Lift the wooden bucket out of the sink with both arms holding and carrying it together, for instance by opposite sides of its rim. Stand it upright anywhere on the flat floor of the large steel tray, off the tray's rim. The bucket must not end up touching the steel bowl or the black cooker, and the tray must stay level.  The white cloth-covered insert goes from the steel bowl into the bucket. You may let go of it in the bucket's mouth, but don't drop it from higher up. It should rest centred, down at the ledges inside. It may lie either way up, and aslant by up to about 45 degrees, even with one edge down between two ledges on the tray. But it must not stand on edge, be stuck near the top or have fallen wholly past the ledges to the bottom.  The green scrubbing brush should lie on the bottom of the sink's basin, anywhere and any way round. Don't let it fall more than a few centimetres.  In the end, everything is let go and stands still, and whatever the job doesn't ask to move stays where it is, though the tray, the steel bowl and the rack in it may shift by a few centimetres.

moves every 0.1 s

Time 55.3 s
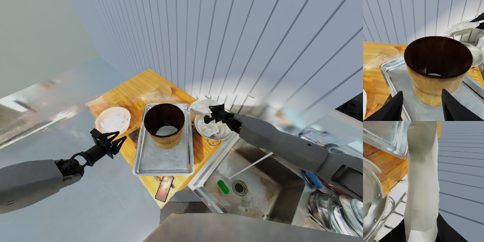C557 R547658381458545578479411540024e641608261 L434636322553528580583501445045e356542220 E500558

R471450491502490500490e505490506
R464455489502489500490e500494508
R458462486501488500490
R458474485499488499490
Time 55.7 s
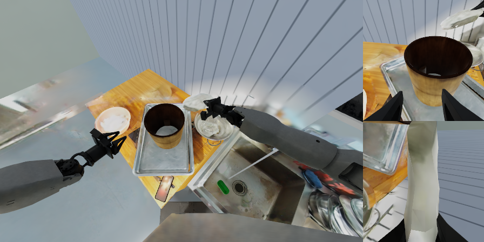C557 R535642377447545572473411536024e642605264 L434636322553528580583501445045e356542220 E500558

R460480487500489499490
R462485488500490499490
R462491488500491499490
R461494487500491499490
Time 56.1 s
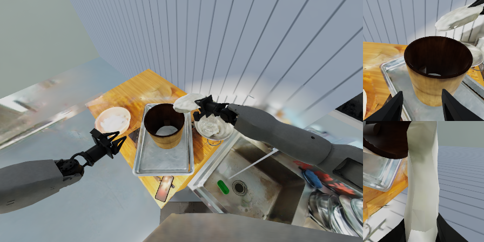C557 R521638372440546565468411533024e638605268 L434636322553528580583501445045e356542220 E500558

R460495487499491499490
R460495487499490499490
R460496487500490499490
R462496489500491499490
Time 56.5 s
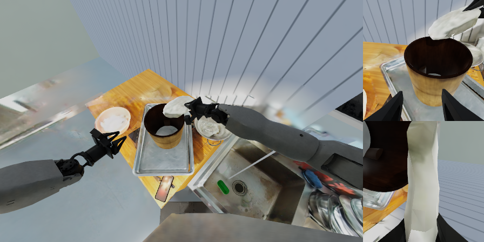C557 R508638367433548557463412531024e633607273 L434636322553528580583501445045e356542220 E500558

R464497489499492499490
R468498490499493499490e481507510
R473497492500494499490e484506508
R478498493500495499490
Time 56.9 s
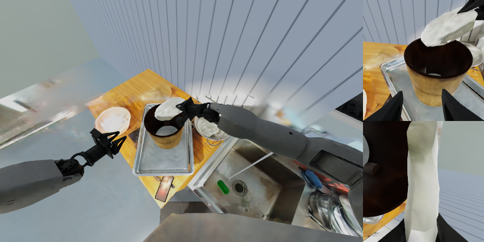C557 R497637363429549551460413528024e627609277 L434636322553528580583501445045e356542220 E500558

R483501494500496499490
R486500496500496499490
R488499497500497499490
R490498498500497499490
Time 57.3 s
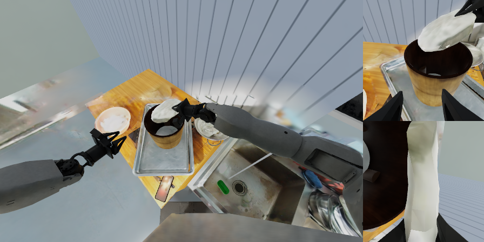C557 R491638361428550547457414527024e624610279 L434636322553528580583501445045e356542220 E500558

R491499498
R490499497500497500490
R490500496
R491499497
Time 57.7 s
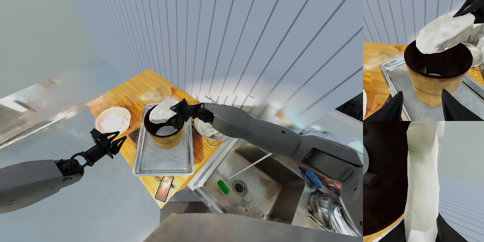C557 R489638360426550545457414526024e622610279 L434636322553528580583501445045e356542220 E500558

R494499498
R497499500
hold
hold
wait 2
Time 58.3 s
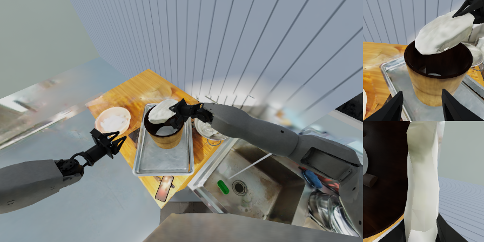C557 R488638360426550545457414526024e621610280 L434636322553528580583501445045e356542220 E500558

hold
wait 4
R498509501498499496490
R496519502496499492490
R492526505494500490490
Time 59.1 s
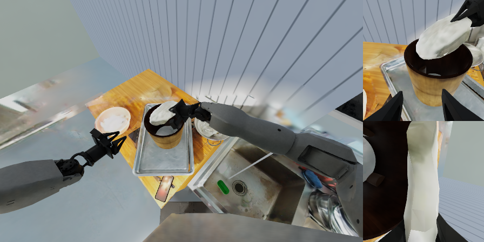C557 R487643361430558542450418529024e619610282 L434636322553528580583501445045e356542220 E500558

R490531505493500488490
R490524504494500491490
R488522505494500491490
R488527507493500489490
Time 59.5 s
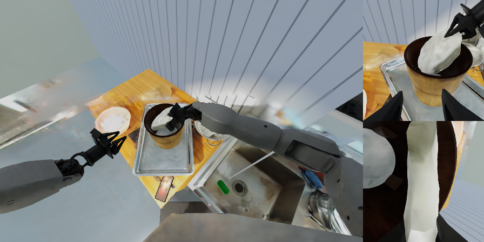C557 R485655362441572536438431536024e610610287 L434636322553528580583501445045e356542220 E500558

R489521507494500491490
R485520507494500491490
R483525506492500488490
R487520508494500490490
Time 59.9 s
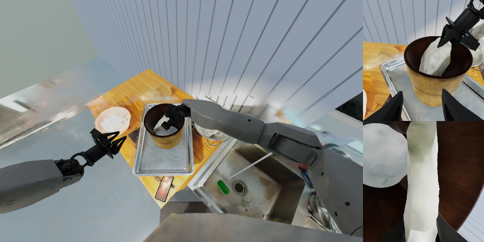C557 R481666365454584529428445543024e599609293 L434636322553528580583501445045e356542220 E500558

R485518504497499495490
R489523501497499496490
R497523504497501496490
R498520501
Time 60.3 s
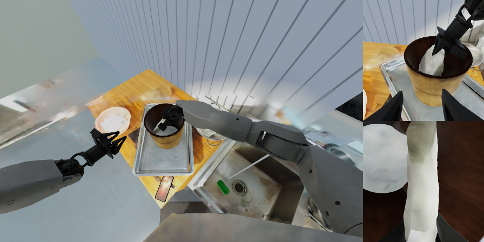C557 R478673367458587526425451544024e591610295 L434636322553528580583501445045e356542220 E500558

R498517499
R497516499
R498513497
R498512498500500500507
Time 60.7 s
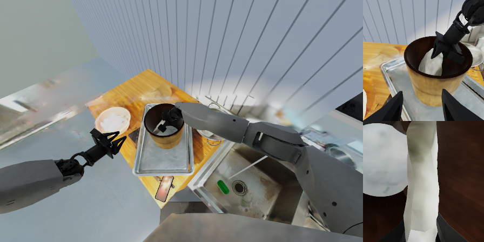C557 R477678367458587526425450544024e589611294 L434636322553528580583501445045e356542220 E500558

R498511499
R498509499
R499510500499500500514
R500511500e494507495
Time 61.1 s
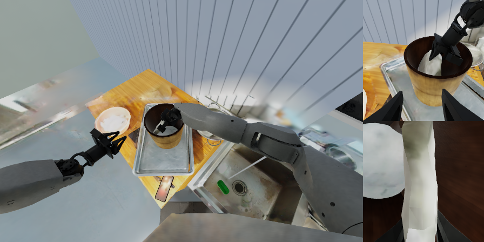C557 R475679368457586526425450543032e587612294 L434636322553528580583501445045e356542220 E500558

R500513499499500499496e494508495
R500511495499500499520
R500507495499500500523
R501505496499500500518
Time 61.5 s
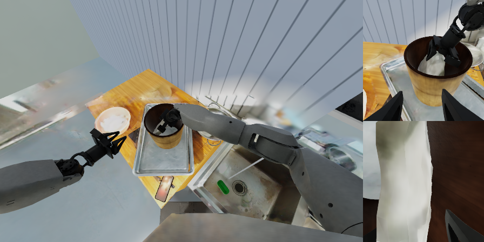C557 R475681368457587527425450543052e586613293 L434636322553528580583501445045e356542220 E500558

R502505497
R502505497
R502505496
R502504497
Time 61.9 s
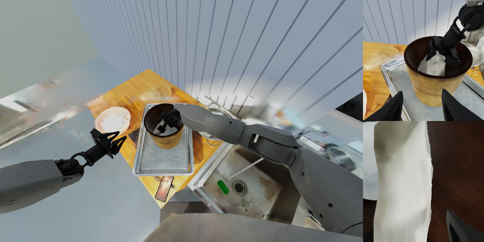C557 R475681368457587526425450543055e586613293 L434636322553528580583501445045e356542220 E500558

R501503498
hold
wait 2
R506492497499500499500
R510485494498500497500
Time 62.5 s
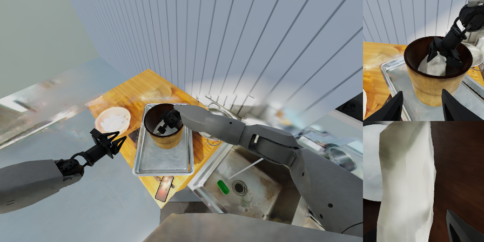C557 R475682367458587525424451543055e586613293 L434636322553528580583501445045e356542220 E500558

R514479493498501497500
R516476496499501497500
R515474497
R516474497500501498500
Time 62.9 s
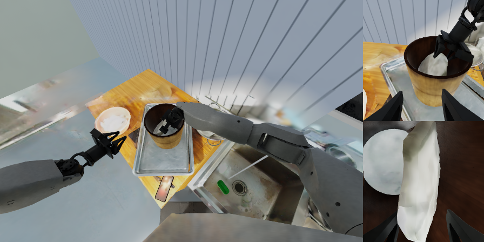C557 R481674362462590522422456545055e593610293 L434636322553528580583501445045e356542220 E500558

R515466497499501497500
R512457499499500497500
R508445502500500498500
R509440503500501498500
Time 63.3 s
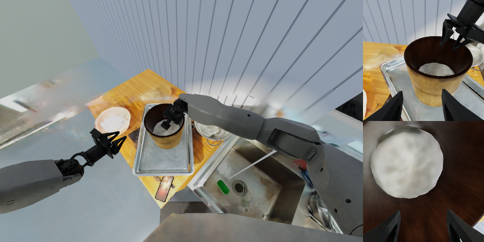C557 R486658360467592519420461546055e598605296 L434636322553528580583501445045e356542220 E500558

R508451502500501498500
R507463502500500498500
R504481501
R502493501e500500500
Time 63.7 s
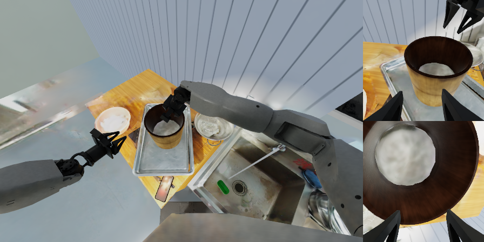C557 R488645361468593520419463546055e601599299 L434636322553528580583501445045e356542220 E500558

hold
R500502498
hold
hold
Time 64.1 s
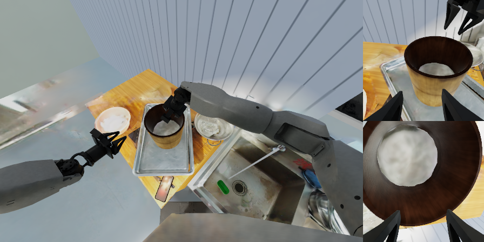C557 R488646360468593519420463547055e601600298 L434636322553528580583501445045e356542220 E500558

hold
hold
hold
hold
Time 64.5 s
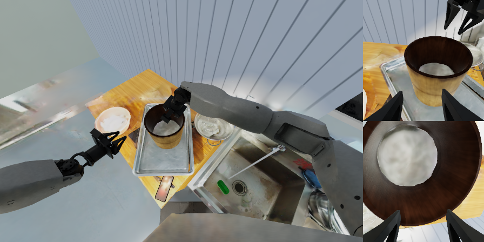C557 R488646360468593519419463546055e601600298 L434636322553528580583501445045e356542220 E500558

hold
hold
hold
hold
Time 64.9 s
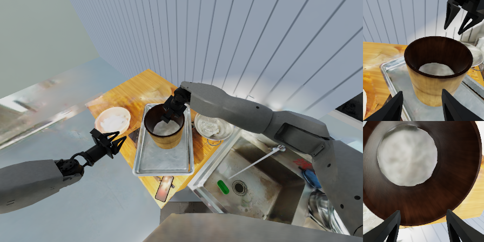C557 R488646360468593519419463546055e601600298 L434636322553528580583501445045e356542220 E500558

hold
hold
hold
hold
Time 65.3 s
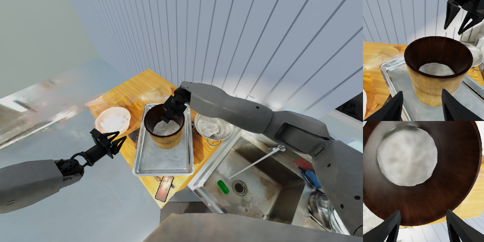C557 R488646360468593519419463546055e601600298 L434636322553528580583501445045e356542220 E500558

done
